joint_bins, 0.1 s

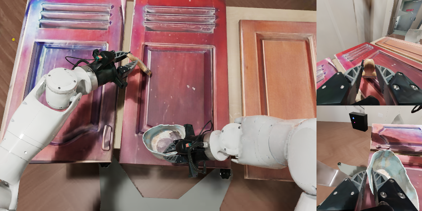R joints -146 86 99 -112 90 -37 15, 294 7 126, -14 69 -71, 98 18 -1, 8. L joints 56 -39 -47 -86 -49 20 -24, 571 158 168, 64 -63 -44, -69 -72 2, 27. Camera 176 27 1001, 29 3 -96, 11 -99 0

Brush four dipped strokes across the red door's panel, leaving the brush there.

128 128 128 128 128 128 128 14 127 125 129 127 129 130 131 0
